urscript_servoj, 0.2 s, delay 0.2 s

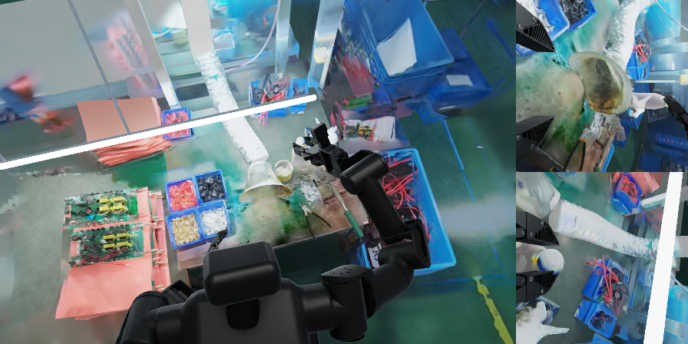R joints -24 -49 11 -112 -55 63 3, 582 -249 255, 69 37 -62, 48 -88 1, 34. L joints 34 35 -30 -140 8 25 10, 287 20 144, 74 -52 -42, -57 -82 0, 85. Camera -19 -42 1380, 41 -3 -91, -11 -99 -2
servoj([-0.4236, -0.8516, 0.1906, -1.9530, -0.9618, 1.0951, 0.0544]) # right
rq_move(175) # right
servoj([0.6003, 0.6167, -0.5200, -2.4393, 0.1416, 0.4334, 0.1663]) # left
rq_move(53) # left

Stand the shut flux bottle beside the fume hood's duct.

servoj([-0.6832, -0.6407, 0.4079, -1.6212, -0.7845, 1.0226, 0.0710]) # right
rq_move(203) # right
